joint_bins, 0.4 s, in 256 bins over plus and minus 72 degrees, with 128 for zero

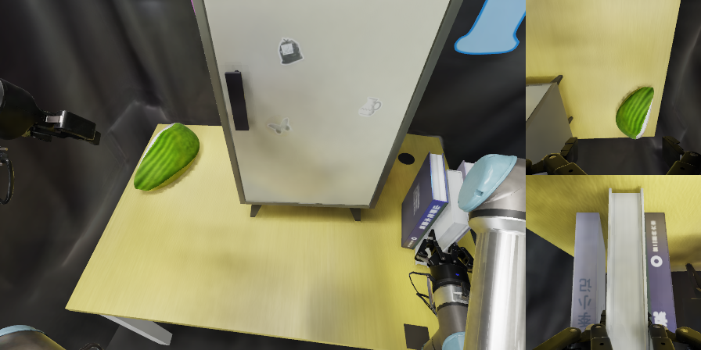R joints 77 -18 146 -294 -85 -1, 469 -330 139, 96 -14 -25, 14 99 0, 34. L joints 72 -126 112 -104 -81 -15, 380 444 538, 49 2 -87, -1 100 1, 88. Camera 57 34 884, 61 14 -78, 14 -99 -7

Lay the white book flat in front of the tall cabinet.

128 96 143 165 127 127 0 128 128 128 128 128 128 255
